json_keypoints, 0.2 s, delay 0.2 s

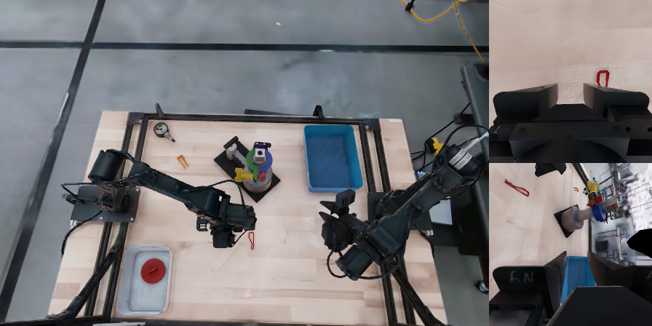R -45 -205 186, 63 52 -57, 65 5 76, 31. L -76 64 51, -4 -24 -97, -1 -97 24, 27. Camera -297 23 1031, 42 1 -91, 3 -100 1
{"right": {"points": [-120.3, -267.4, 254.6, -61.6, -205.9, 166.2, -28.2, -203.1, 205.1]}, "left": {"points": [-71.2, 92.7, 167.5, -75.8, 40.7, 56.9, -75.6, 86.7, 45.4]}}

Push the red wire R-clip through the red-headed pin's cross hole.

{"right": {"points": [-119.7, -267.5, 254.7, -57.2, -211.9, 164.9, -31.5, -196.7, 207.0]}, "left": {"points": [-64.2, 128.7, 164.4, -71.4, 66.2, 59.6, -71.5, 110.3, 43.7]}}
